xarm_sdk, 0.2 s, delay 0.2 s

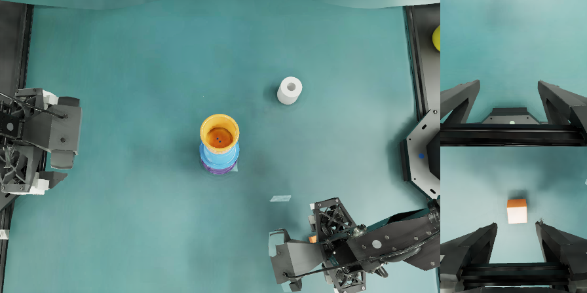R -158 -190 55, 0 0 -100, 97 22 0, 43. L -7 255 168, -1 -25 -97, -100 3 0, 65. Camera -133 4 790, 21 -1 -98, -1 -100 0
right.set_servo_cartesian([-157.7, -189.7, 55.5, 179.9, 0.2, 102.9])
right.set_gripper_position(556)
left.set_servo_cartesian([-6.6, 255.2, 168.2, 180.0, -14.2, -91.8])
left.set_gripper_position(843)

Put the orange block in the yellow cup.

right.set_servo_cartesian([-153.0, -191.5, 29.1, 179.6, 1.2, 101.8])
right.set_gripper_position(572)
left.set_servo_cartesian([-6.4, 255.4, 168.1, 180.1, -14.2, -91.8])
left.set_gripper_position(850)
